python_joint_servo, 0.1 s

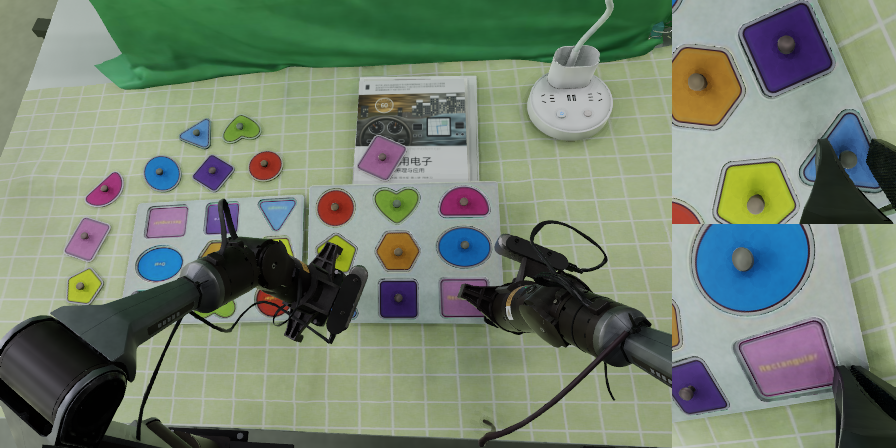R joints 38 89 -35 -3 23 58, 228 -130 22, 25 17 -95, -29 -93 -24, 5. L joints -30 93 -44 -23 34 104, 231 104 34, 6 -35 -94, -90 39 -20, 31. Camera 1 -5 837, 41 13 -90, 6 -99 -12
right.servo_j([0.656, 1.561, -0.618, -0.057, 0.398, 1.016])
right.gripper.move(0.005)
left.servo_j([-0.518, 1.631, -0.762, -0.393, 0.598, 1.811])
left.gripper.move(0.031)

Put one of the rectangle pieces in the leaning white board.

right.servo_j([0.655, 1.579, -0.607, -0.052, 0.399, 1.029])
right.gripper.move(0.004)
left.servo_j([-0.515, 1.616, -0.773, -0.381, 0.630, 1.797])
left.gripper.move(0.032)
